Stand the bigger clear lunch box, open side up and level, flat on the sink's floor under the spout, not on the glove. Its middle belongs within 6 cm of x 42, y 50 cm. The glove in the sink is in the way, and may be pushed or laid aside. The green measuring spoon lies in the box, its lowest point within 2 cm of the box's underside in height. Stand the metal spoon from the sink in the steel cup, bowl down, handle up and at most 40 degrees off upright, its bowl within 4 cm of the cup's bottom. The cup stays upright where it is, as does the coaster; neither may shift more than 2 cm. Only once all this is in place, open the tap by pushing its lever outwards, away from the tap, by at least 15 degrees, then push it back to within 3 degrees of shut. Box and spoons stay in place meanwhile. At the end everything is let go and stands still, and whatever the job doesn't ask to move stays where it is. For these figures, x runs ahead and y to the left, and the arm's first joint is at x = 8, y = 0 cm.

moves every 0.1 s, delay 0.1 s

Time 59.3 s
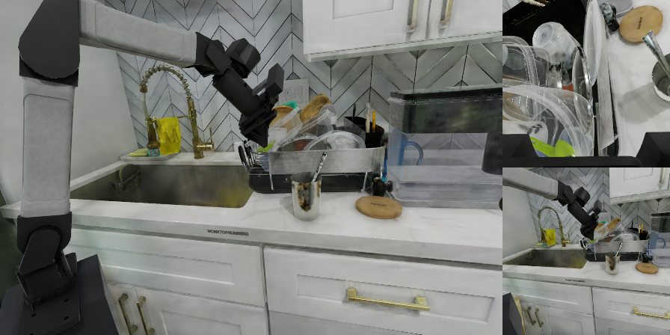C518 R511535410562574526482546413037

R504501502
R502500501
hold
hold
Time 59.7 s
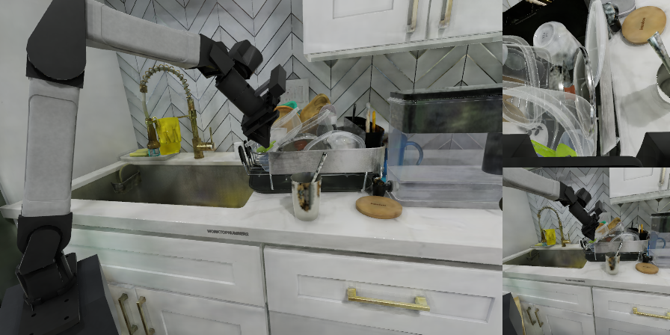C518 R512535411562574526483545412037

hold
R500500500499500500464
R500500500499500500464
R500500500499500501479
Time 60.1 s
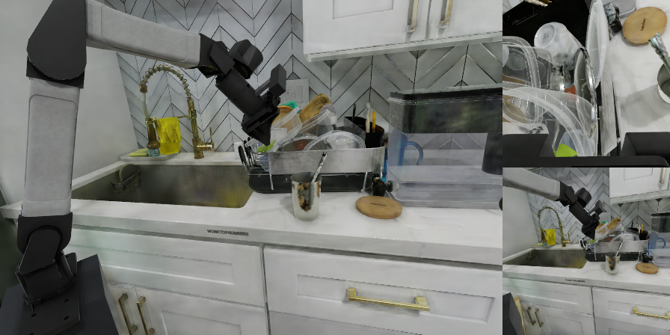C518 R512535411563573526483545413017

R499502499499500501489
R499502499499500501489
R499502499499500501489
R493482500
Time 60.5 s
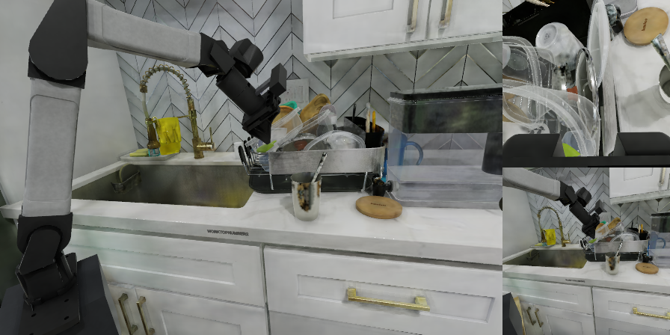C518 R512535411562574526483545412012

R488462501
R482444504503499499490
R479436507505499497490
R467449509509496497490
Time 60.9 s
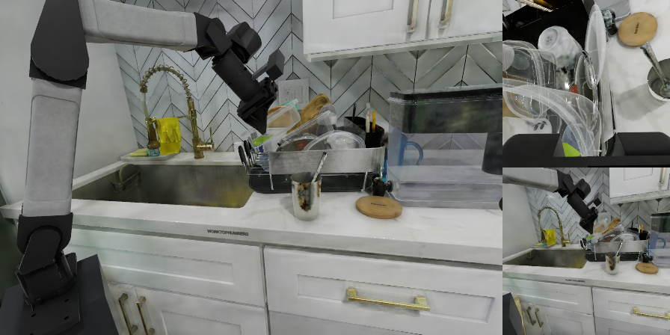C518 R509526409559577523481541411012

R459459511513494497490
R456469507513493499490
R452485507511493501490
R451499511511492502490
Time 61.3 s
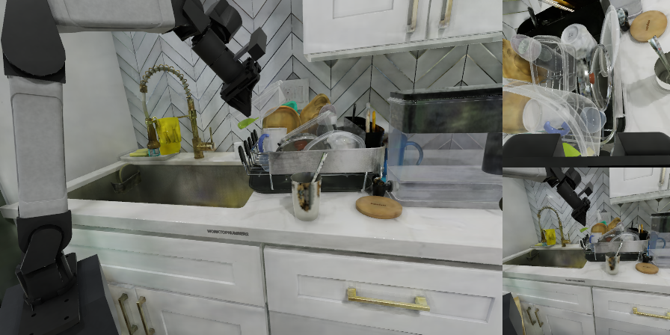C518 R499515412560573533488549414012

R448509513509492504490
R449514514507494505490
R453514516507495505490
R455515517507497504490
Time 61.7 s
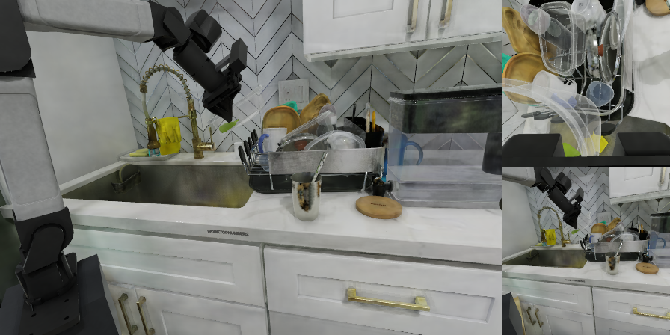C518 R486519417555572542493554416012

R467509510505499503490
R468511509504500503490
R469512512504500503490
R464517514503500503490
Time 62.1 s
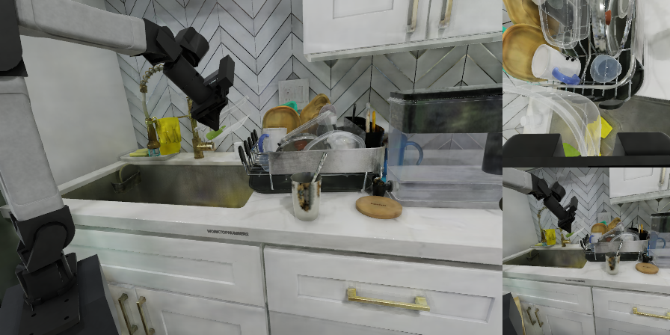C518 R476525423551573547495557418012

R471513509503501502490
R473516508502502503490
R474518509502502503490
R470523513502502503490
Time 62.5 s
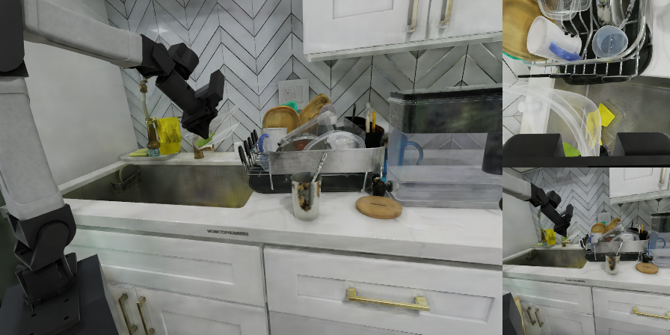C518 R468531428547574549495557418012

R475520509501502503490
R476526508500502505490
R477532510499503505490
R473540512498502506490
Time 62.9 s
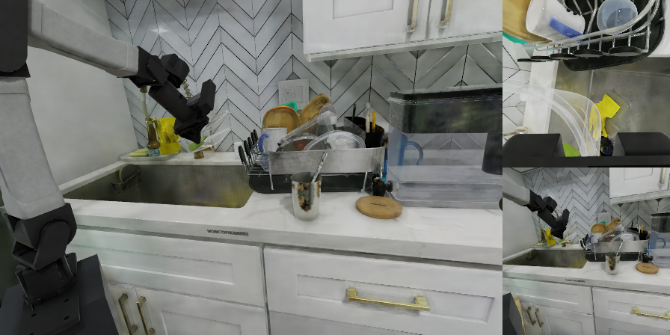C518 R460536433545573551494560420012

R476535507497502506490
R478534507498502506490
R479534509499502506490
R474539511498502507490
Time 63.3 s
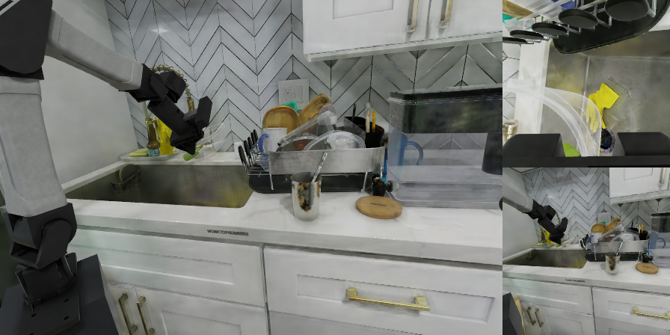C518 R454545439541576551492559419012

R477536505497502507490
R478536506498502507490
R478535508499502507490
R474540510498501508490
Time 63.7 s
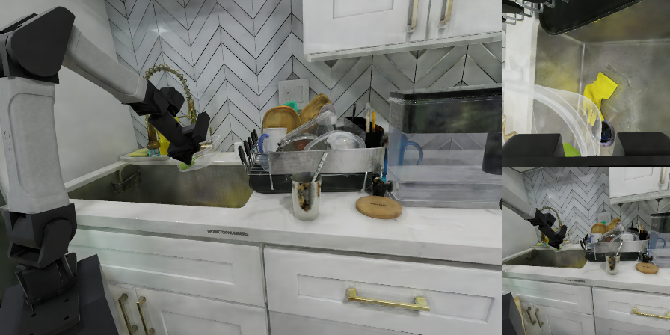C518 R448554443537578550488557419012

R476536504497501508490
R475536504497501508490
R474535507498500508490
R471539511498500508490
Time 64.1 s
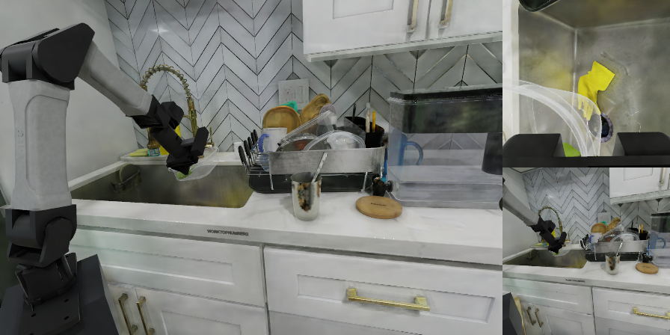C518 R443565448533581549485555418012

R475532507498500507490
R475529509499500507490
R475526513501500506490
R472531516501499506490
